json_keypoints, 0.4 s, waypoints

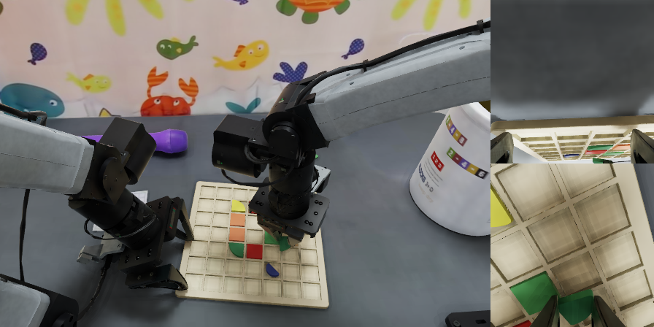R 172 -6 30, 3 -11 -99, -55 -83 8, 23. L 145 159 21, -3 -53 -84, 99 -12 4, 80. Camera -151 123 521, 70 -11 -70, -9 -99 6
{"right": {"points": [168.9, 7.6, 149.0, 184.1, 11.7, 28.2, 160.6, -23.7, 31.6]}, "left": {"points": [148.3, 223.1, 122.3, 194.1, 153.1, 22.9, 95.1, 164.7, 19.1]}}

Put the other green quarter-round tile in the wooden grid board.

{"right": {"points": [169.7, 10.7, 153.5, 185.2, 14.3, 33.1, 164.2, -17.3, 35.4]}, "left": {"points": [137.9, 230.0, 109.3, 181.6, 170.6, 2.2, 82.2, 184.7, 0.9]}}
